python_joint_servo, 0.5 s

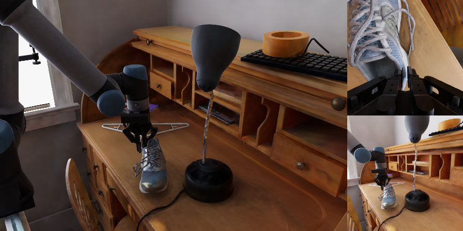R joints -194 -79 130 -142 -93 111, 450 13 80, 1 -5 -100, -82 58 -4, 8. Camera 68 -836 622, 48 78 -41, 85 -52 0
arm.servo_j([-3.389, -1.374, 2.269, -2.485, -1.617, 1.940])
arm.gripper.move(0.008)

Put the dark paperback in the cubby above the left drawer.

arm.servo_j([-3.326, -1.530, 2.311, -2.487, -1.666, 1.964])
arm.gripper.move(0.070)
